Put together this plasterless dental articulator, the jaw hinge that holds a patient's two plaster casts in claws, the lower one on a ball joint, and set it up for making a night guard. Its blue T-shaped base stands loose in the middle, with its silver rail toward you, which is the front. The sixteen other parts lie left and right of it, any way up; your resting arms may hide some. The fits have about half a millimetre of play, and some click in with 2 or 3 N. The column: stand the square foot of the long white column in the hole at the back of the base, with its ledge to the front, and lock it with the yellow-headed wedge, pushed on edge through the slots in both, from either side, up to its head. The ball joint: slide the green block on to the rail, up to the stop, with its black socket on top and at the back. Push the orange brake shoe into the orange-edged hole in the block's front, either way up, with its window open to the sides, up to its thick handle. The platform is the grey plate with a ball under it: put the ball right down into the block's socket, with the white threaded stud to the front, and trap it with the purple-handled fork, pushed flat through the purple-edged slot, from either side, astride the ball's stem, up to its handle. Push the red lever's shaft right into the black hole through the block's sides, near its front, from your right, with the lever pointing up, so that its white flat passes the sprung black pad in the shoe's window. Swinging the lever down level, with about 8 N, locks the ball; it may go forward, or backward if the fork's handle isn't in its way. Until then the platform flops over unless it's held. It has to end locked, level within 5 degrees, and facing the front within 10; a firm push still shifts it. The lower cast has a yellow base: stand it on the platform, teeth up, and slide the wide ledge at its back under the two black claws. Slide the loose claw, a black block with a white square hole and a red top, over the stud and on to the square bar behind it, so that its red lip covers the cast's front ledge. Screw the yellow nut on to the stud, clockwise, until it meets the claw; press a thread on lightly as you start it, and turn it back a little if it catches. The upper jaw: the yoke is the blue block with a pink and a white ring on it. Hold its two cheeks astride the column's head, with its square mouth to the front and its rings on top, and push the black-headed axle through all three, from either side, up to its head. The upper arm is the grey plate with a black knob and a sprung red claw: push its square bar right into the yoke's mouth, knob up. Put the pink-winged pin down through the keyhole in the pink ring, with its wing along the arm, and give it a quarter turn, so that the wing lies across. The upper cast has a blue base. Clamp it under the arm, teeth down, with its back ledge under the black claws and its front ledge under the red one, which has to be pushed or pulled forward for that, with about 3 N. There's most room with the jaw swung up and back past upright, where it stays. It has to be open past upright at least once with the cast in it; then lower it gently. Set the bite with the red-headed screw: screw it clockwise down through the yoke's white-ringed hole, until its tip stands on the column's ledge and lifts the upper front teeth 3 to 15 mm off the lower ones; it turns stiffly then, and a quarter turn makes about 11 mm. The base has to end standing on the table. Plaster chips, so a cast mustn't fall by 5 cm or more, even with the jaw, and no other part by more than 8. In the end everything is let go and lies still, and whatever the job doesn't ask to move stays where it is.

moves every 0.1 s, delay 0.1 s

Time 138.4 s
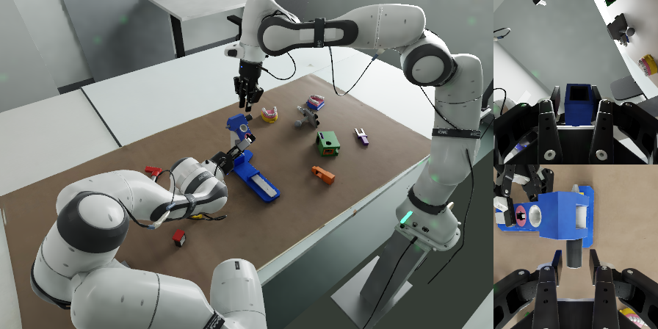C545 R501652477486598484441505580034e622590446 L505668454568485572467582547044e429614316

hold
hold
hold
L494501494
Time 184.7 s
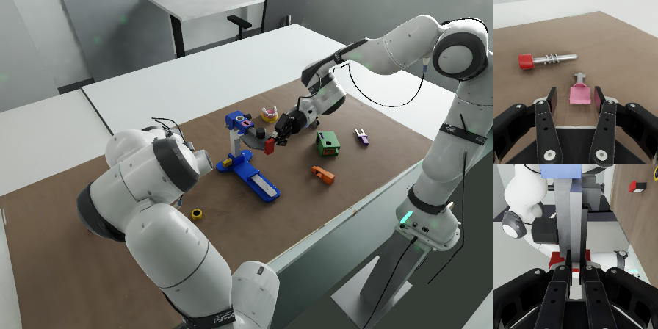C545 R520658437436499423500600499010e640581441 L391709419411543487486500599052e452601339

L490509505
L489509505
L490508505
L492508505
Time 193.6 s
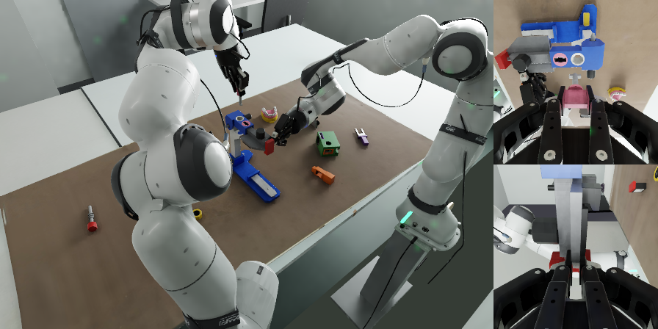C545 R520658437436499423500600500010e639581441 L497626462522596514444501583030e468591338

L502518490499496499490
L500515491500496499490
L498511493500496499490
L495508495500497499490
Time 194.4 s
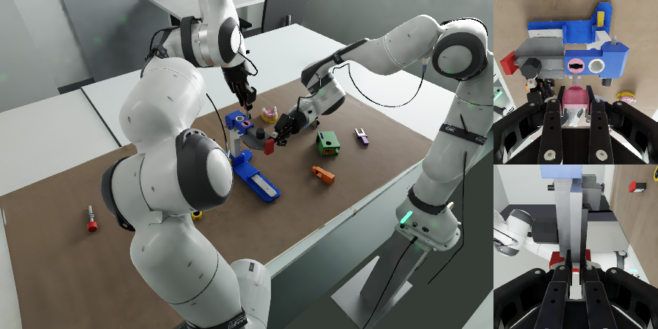C545 R520658437436499423500600500010e639581441 L502636456524596513442503582030e468587330

L493501499501497499490
L491499500501497500490
L491497502501497500490
L491495503501497500490
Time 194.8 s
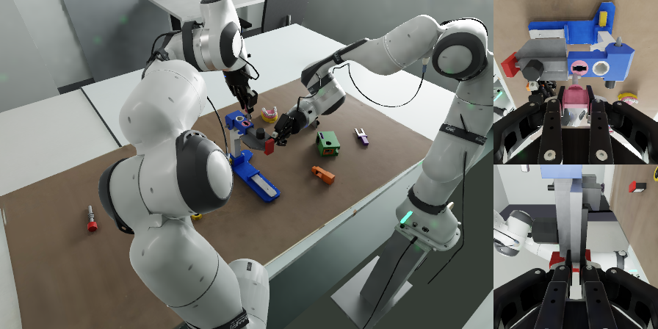C545 R520658437436499423500600500010e639581441 L503638455524596513442503582030e468586329

L491495503501497500490
L491495503501497499490
L491495502
L494496501
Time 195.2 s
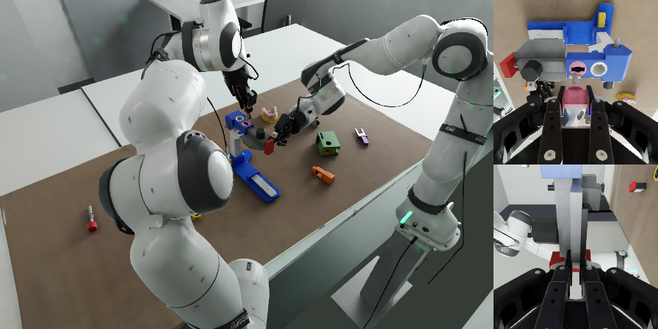C545 R520658437436499423500600500010e639581441 L502637455524596514441503581030e468586328

L497496501
L500497501
L502497501
L502498500
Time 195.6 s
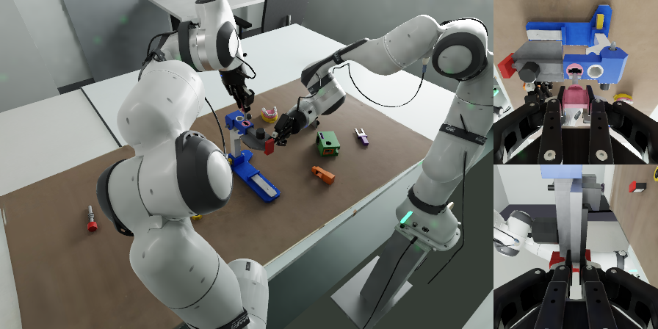C545 R520658437436499423500600499010e639581441 L500637456524596515440503580030e468586328

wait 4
L500502499
L500503499501500501490
L501505498502501501490
L501506498504501501490
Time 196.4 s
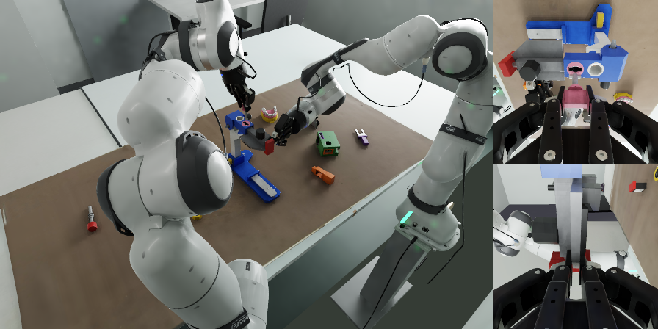C545 R520658437436499423500600499010e639581441 L501636456524596515440502580030e468586328

L499510498503500501490
L497513498
L497514498
L498513499
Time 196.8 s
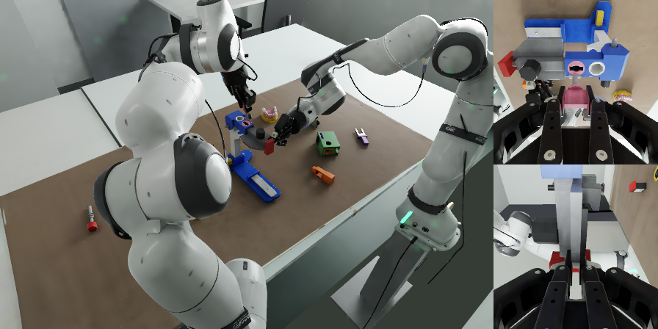C545 R520658437436499423500600499010e639581441 L501637455525595517440501580030e467585326

L499511499
L499509499
L498508500
L498508500
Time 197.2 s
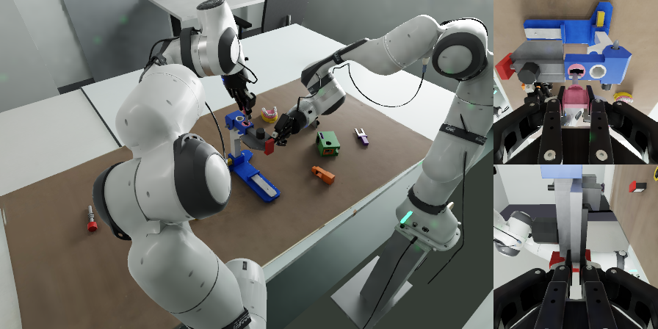C545 R520658437436499423500600499010e639581441 L502639455525595517440501580030e467585326

L498508500
L498509500
L497509500
L497509500
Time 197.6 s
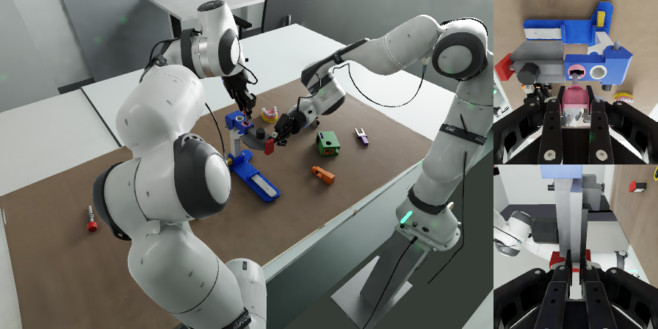C545 R520658437436499423500600499010e639581441 L502640455525595517440501580030e467585325

L497508500
L497507500
L498507500
L498506500
L498506500
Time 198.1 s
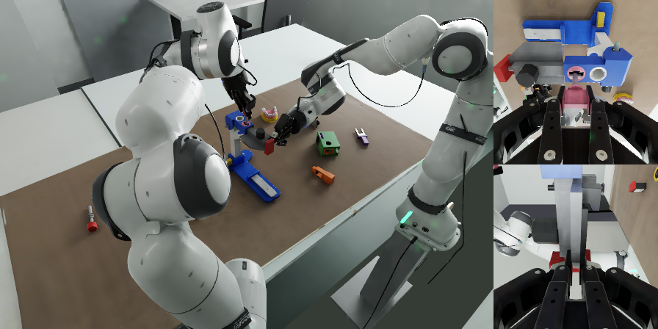C545 R520658437436499423500600499010e639581441 L501640455525595518440501580030e467585325

L499505500
L500503500
hold
hold
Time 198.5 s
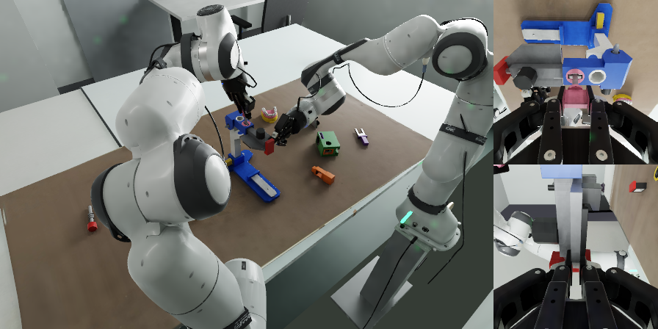C545 R520658437436499423500600499010e639581441 L501642455524595518439500579030e467585325

hold
hold
hold
hold
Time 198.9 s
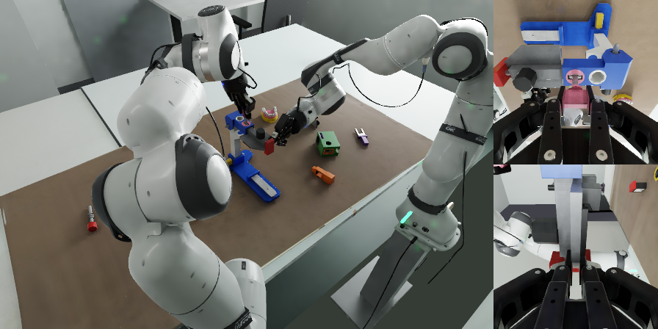C545 R520658437436499423500600499010e639581441 L501642455524595518440500580030e467585325

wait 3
L501501500
L502503500
L503506500
L504508500
L504508500
L504508500
L503508501
L503508503
L501507503
L500507504
L498506503
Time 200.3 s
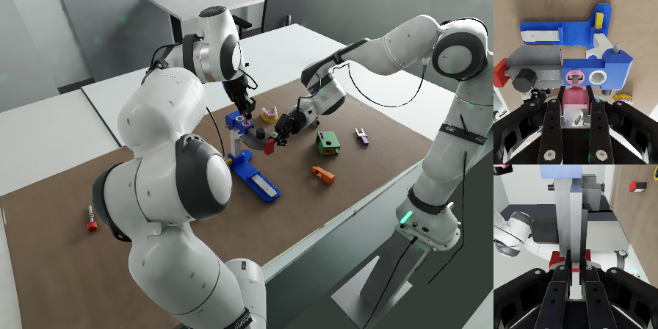C545 R520658437436499423500600499010e639581441 L501643455523596518440499580030e467585325

L497506502
L496505501
L496504499
L496504498
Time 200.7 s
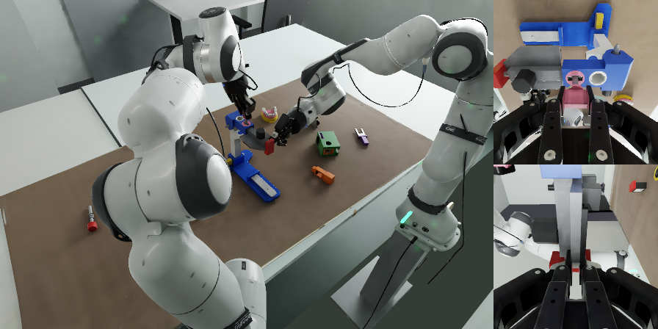C545 R520658437436499423500600499010e639581441 L501643455523596518440499580030e467585325

L497504497
L499504496
L500503496
L501503497
L503503498
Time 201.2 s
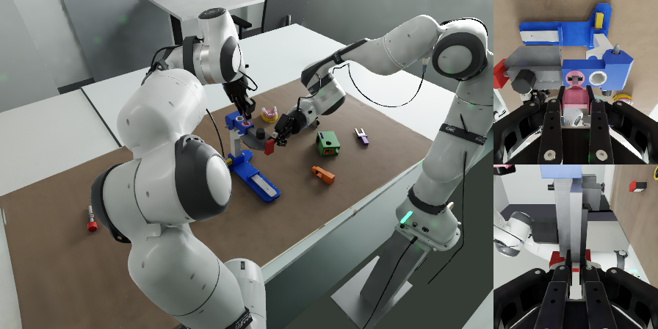C545 R520659437436499423500600499010e639581441 L501643455523595519440499580030e467585324

L503503499
L504503501
L503504501
L502504501
L501505501
L500505500
L500505500
L500505500
L500505500
L500505500
L500505500
L500504500
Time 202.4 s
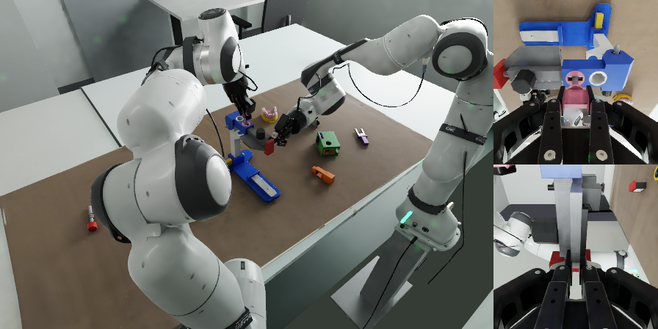C545 R520659437436499423500600499010e639581441 L501644455523595519440499580030e467585324

L500504500
hold
L500498500
L500495501
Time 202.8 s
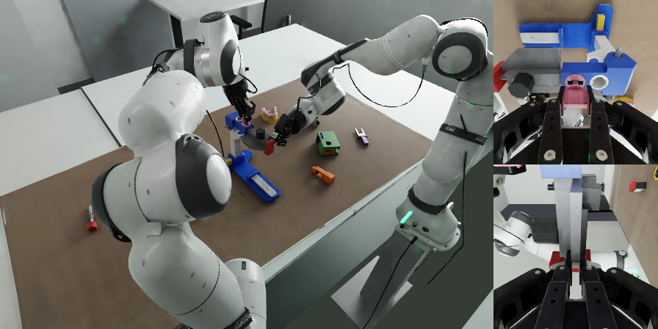C545 R520659437436499423500600500010e639581441 L501646455523596518440500580030e467585325

L500495501
L500495501
L500495501
L501498499503501498490
L502502498506501497490
L503504499504501497490
L503506499502500498490
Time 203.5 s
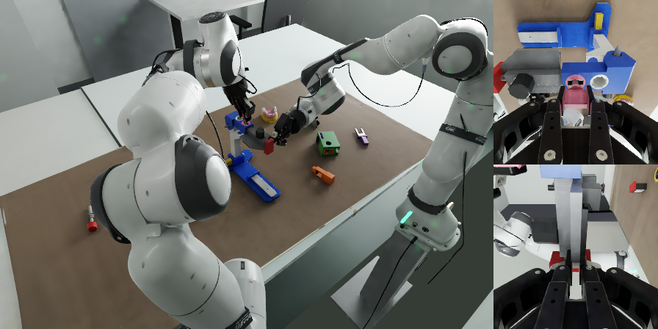C545 R520658437436499423499600500010e639581441 L501646455523595520441498581030e467585324

L503506501499500497490
L502507502498500496490
L501508502498500495490
L499506501499501494490
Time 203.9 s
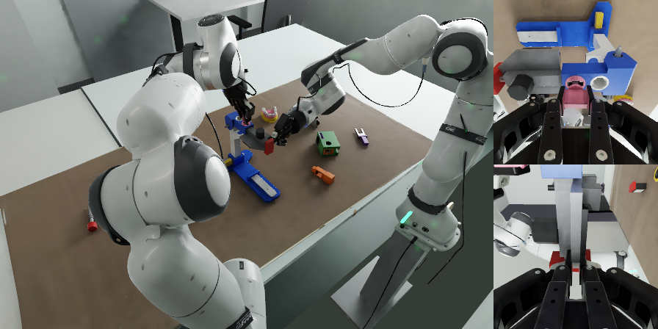C545 R520658437436499423500600500010e639581441 L501647455524595520440499580030e467585324

L499505500501501495490
L499506498502501495490
L500508499502501497490
L501509499502500498490
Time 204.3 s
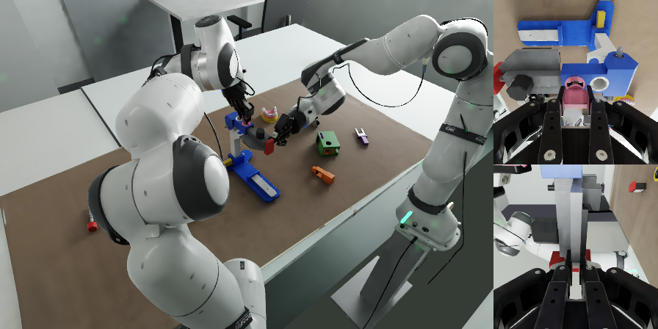C545 R520658437436499423500600500010e639581441 L501647455526595519441500580030e467585324

L501510499
L501512499
L501513499
L501515499
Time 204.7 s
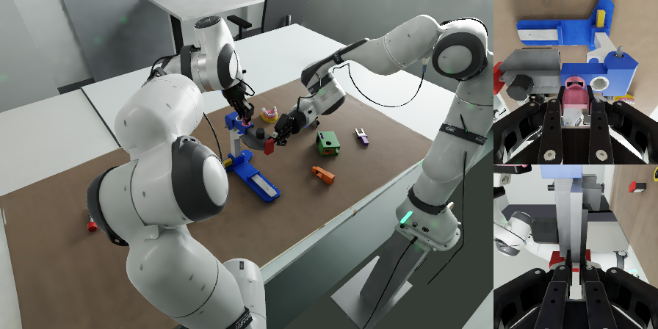C545 R520659437436499423500600500010e639581441 L501647455527594520441499580030e466585324

L501515499
L501515499
L501515499
L501515499
L501515499
L501515499
L501515499
L501515499
L501515499
L501515498
L501515498
L501515498
L501515498
L501515498
L501515498
L500511498498497500490
L500507498496493500490
L500507498497493499490
L501507498497494499490
L502506499499503499490
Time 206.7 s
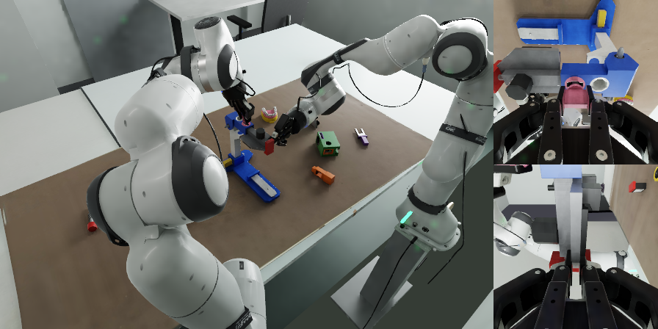C545 R520659437436499423500600500010e639581441 L501647455527594520439500579030e466585324

L502505500500510498490
L501504501501510499490
L501503502502507499490
L500503502502498500490
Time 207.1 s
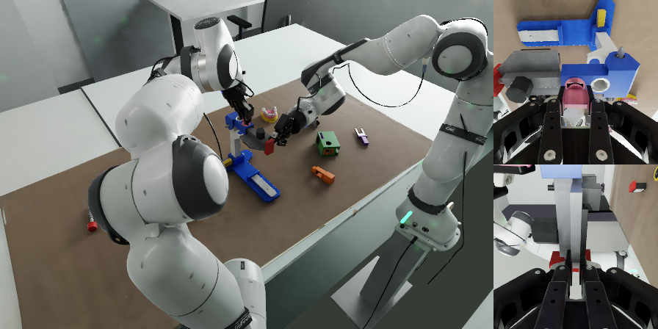C545 R520659437436499423500600499010e639581441 L501648455527594519442500582030e466585324

L499503501502490501490
L498503501501490502490
L498503500501492503490
L498503500499501503490
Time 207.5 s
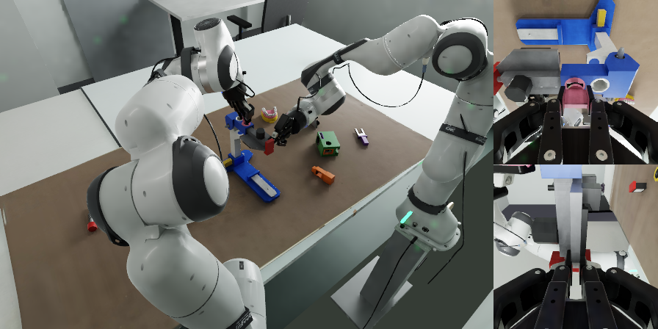C545 R520658437436499423500600499010e639581441 L501648455527594521440500580030e466585324

L498503499498509502490
L498503498497509501490
L499501498497506499490
L499502499499500498490
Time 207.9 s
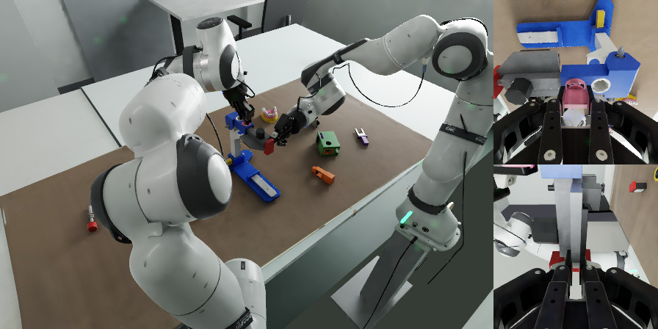C545 R520658437436499423500600499010e639581441 L501648455526595518443499582030e467585324

L499504500502496498490
L499505500502496498490
L499507500502497499490
L499508500501497500490
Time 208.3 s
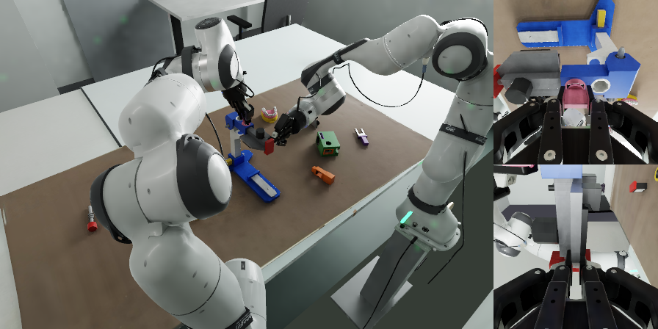C545 R520658437436499423500600499010e639581441 L501648455527594519443500582030e467585324

L499509500
L499509500
L499509500
L499509500
L499509500
L499509500
L499509500
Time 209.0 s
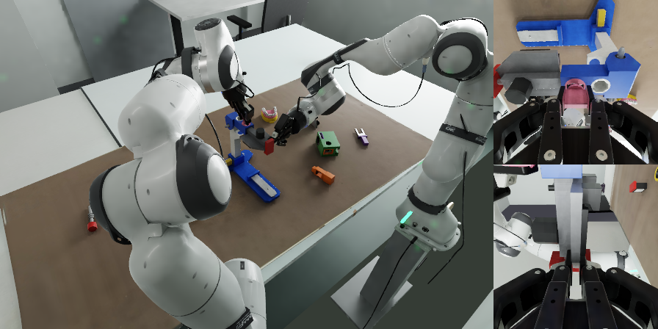C545 R520658437436499423500600499010e639581441 L501648455527594519442500582030e467585324

L499509500
L499509500
L499509500
L499509500
L499509500
L499509500
L499509500
L499509499499501500490
L499509499498503500490
L500510499499503499490
L500510499499503499490
L500511500500499499490
L500511500501495499490
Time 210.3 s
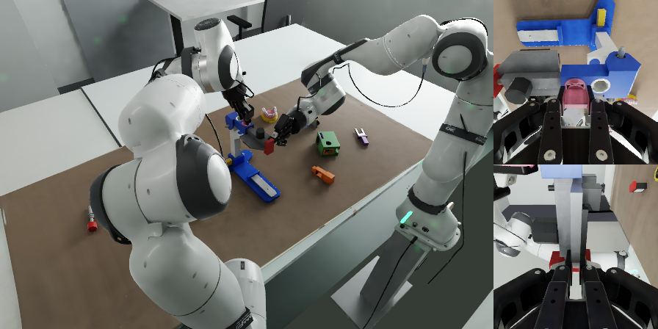C545 R520658437436499423500600499010e639581441 L501648456527594519443500582030e467585324

L499512500501495500490
L499512500501495501490
L499510499500498502490
L498506498499501503490
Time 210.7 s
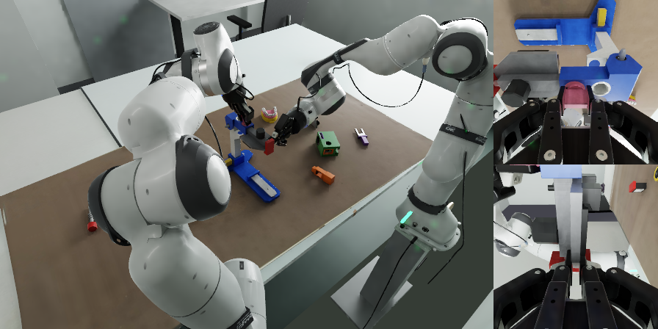C545 R520658437436499423500600499010e639581441 L501650456528594521441500581030e467585324

L499506499
L499507499499501501490
L499507499
L499507499
L499507499
L499507499
L499507499
L499507499
L499507499
L499507499
L499507499
L499507499
L499507499
L499507499
L499507499
L500506500499505500490
L500506500500510500490
L500506500500516500490
L500505500499520499490
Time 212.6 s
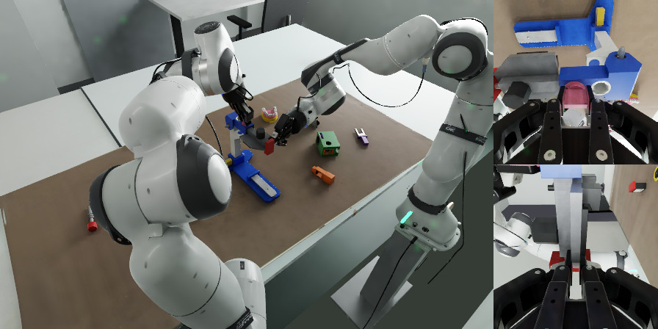C545 R520659437436499423500600499010e639581441 L501650456528594519446498584030e467585324

L500505500499515498490
L500505500499510497490
L500505500499505497490
L500505500499503498490
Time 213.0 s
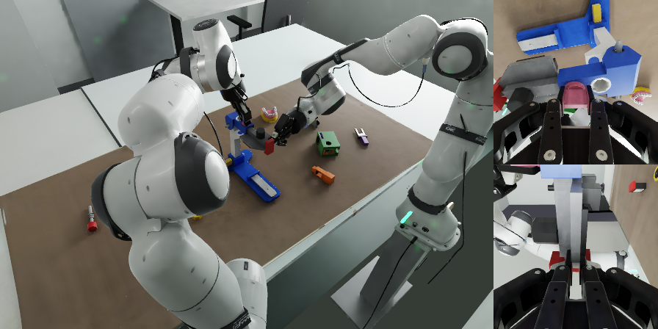C545 R520659437436499423500600499010e639581441 L501650456530594516457498590030e466586327

L500505500499503498490
L500505500
L500505500
L500505500
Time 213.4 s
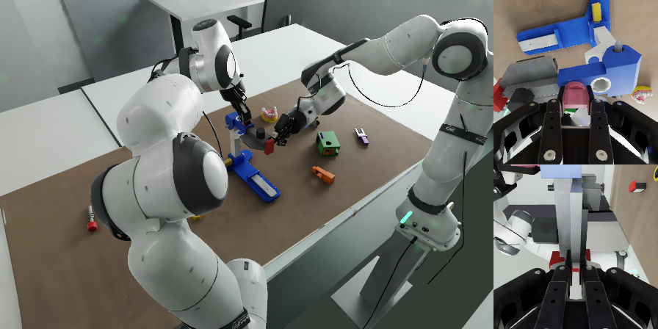C545 R520659437436499423500600499010e639581441 L501650456530594515458498591030e466586327

L500505500
L500505500
L500505500
L500505500
L500505500
L500504500499509498490
L500502500499517498490
L500502501499523498490
L500502501498526498490
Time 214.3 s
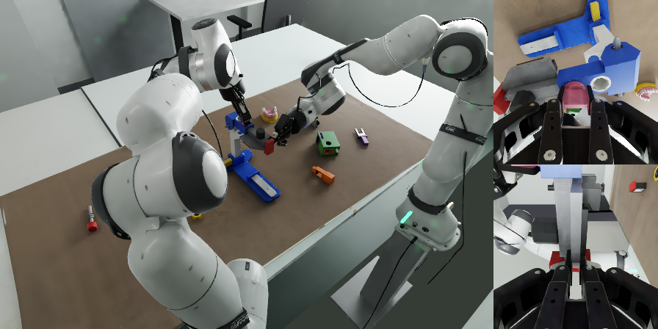C545 R520658437436499423500600499010e639581441 L501650455531594513467498594030e465587328

L501503501498528498490
L501503501498528497490
L501503502498528497490
L501503502498527497490
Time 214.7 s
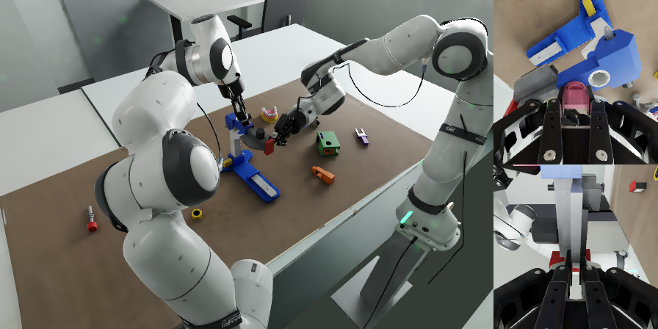C545 R520658437436499423500600499010e639581441 L501650455532595504493498600030e462591334

L500503503498527497490
L500503503498527498490
L500503503498527498490
L500503503498527498490
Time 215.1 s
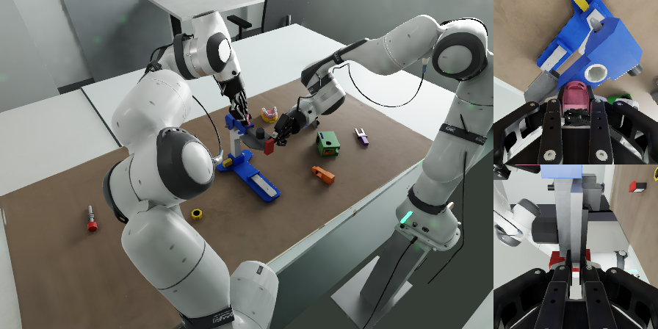C545 R520658437436499423500600500010e639581441 L501650455532594494521499598030e460596341

L500503503498527498490
L500503503498527497490
L500503503498527497490
L500504503498526497490
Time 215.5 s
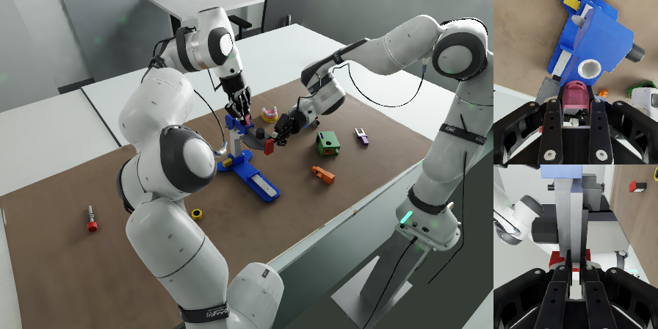C545 R520658437436499423500600500010e639581441 L501650455529595486547499588030e462601349

L501504503498526498490
L501504502497526498490
L501504502497526498490
L501504502497526498490
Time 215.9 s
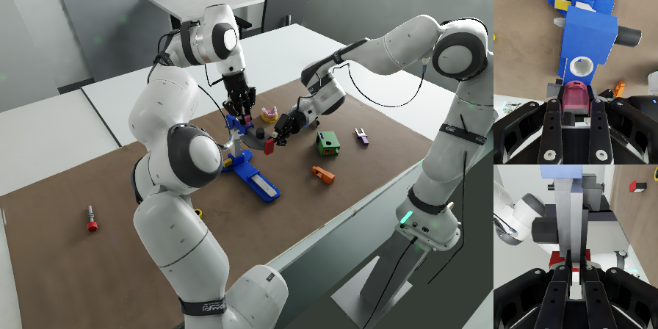C545 R520658437436499423500600500010e639581441 L501650455524595478570499572030e465605355

L501504503497518498490
L501504503497510498490
L501504503498504497490
L500504502498501497490
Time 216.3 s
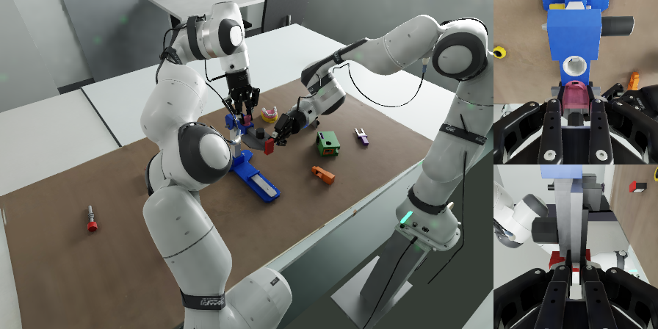C545 R520658437436499423500600500010e639581441 L501650455519594473582500558030e469608360

L500504502498501498490
L500504502498500498490
L500504502
L501504502
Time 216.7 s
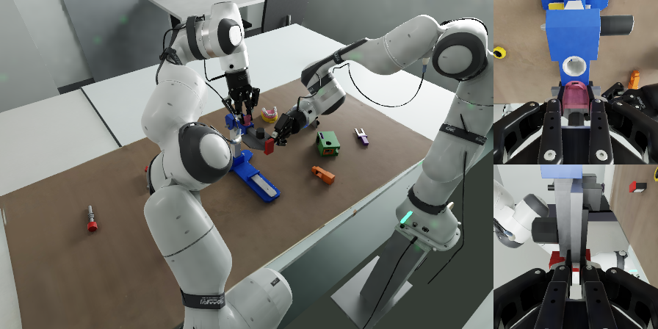C545 R520658437436499423500600500010e639581441 L501650455520594472582499557030e469609361

L501504502
L501504502
L501504502
L501504502
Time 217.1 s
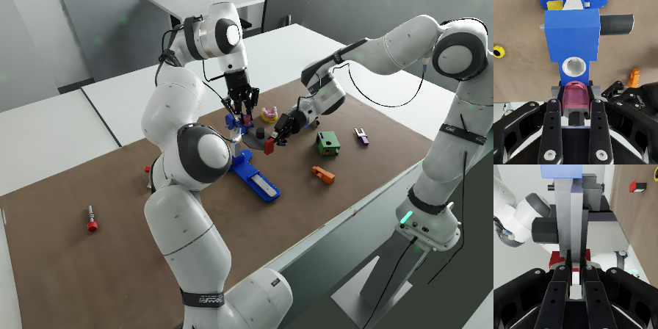C545 R520658437436499423500600500010e639581441 L501650455521593471582499557030e469611362

L501504502
L501504502
L501504502
L500502501
L500500500500500500490
L500500500500500500514
L500500500500500500512
L500500500500500500512
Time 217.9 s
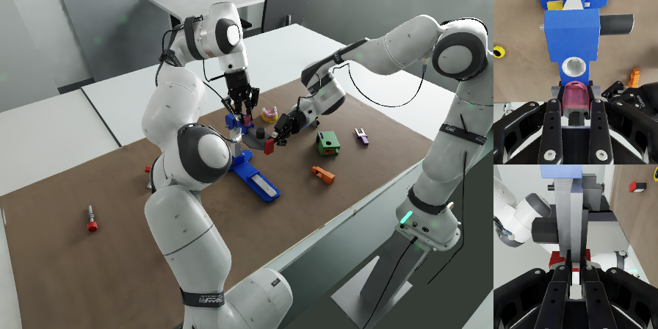C545 R520658437436499423500600500010e640581441 L501650455521593471582499557033e469611362

L499499500500500500506
L497497500
L496495500
L497496500
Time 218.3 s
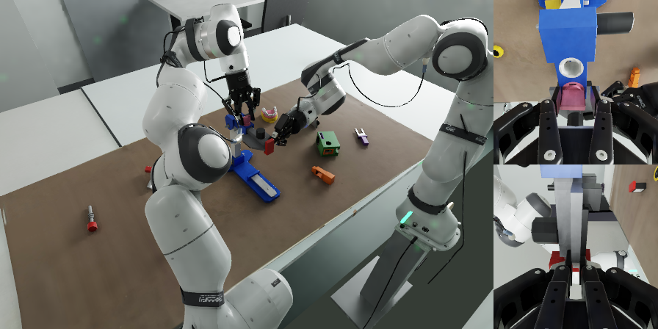C545 R520658437436500423500600500010e640581441 L502651455522593470583499556042e469611363

L497496500
L497497499
L498498499
L498498498
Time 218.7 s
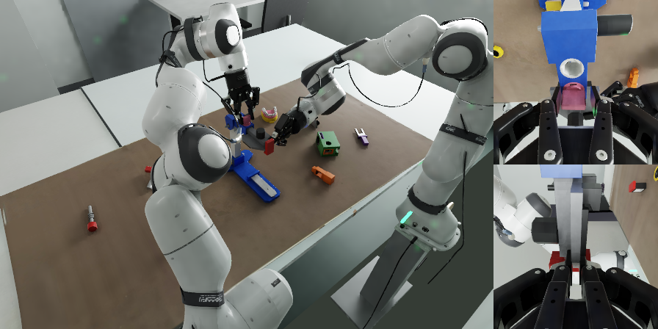C545 R520658437436500423500600500010e640581441 L501650455522593471582498557042e470611363

L497492500
L496485502
L495480504504500501500
L494477506508501501500
L492478500514501501500
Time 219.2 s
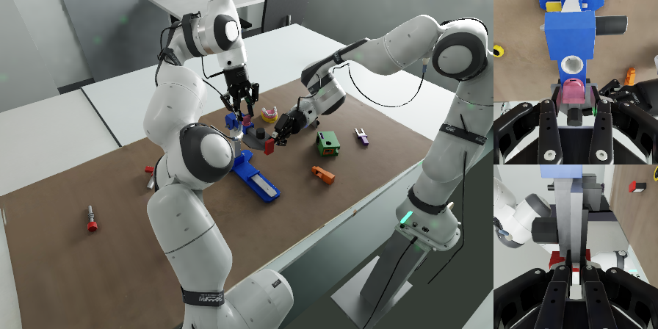C545 R520658437436500423500600500010e640581441 L501647456523594473582497558042e470610362

L491479494519502502500
L487477479514501501500
L484477464507500500500
L488482462
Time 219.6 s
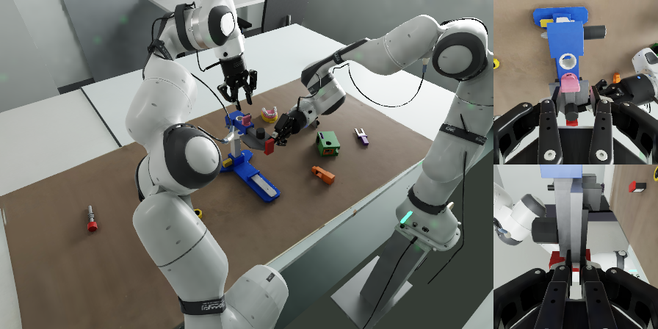C545 R520658437436500423500600500010e640581441 L499637457524596489581486557042e464604353

L487491462500499496500
L485499461500498493500
L481505457500496490500
L477516456500496490500
